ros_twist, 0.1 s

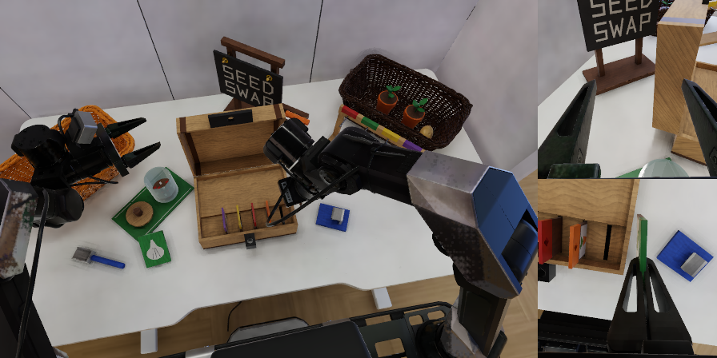R 322 -112 148, 33 4 -94, 16 -99 2, 4. L 483 180 190, 39 -92 -6, -92 -39 0, 70. Camera 45 7 757, 46 -9 -89, -18 -98 0

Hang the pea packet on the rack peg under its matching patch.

right_twist: {linear: {x: 0.076, y: -0.127, z: -0.010}, angular: {x: -0.03, y: -0.03, z: 0.49}}
right_gripper: {position: 0.000}
left_twist: {linear: {x: 0.000, y: 0.000, z: 0.000}, angular: {x: 0.00, y: 0.00, z: 0.00}}
left_gripper: {position: 0.071}
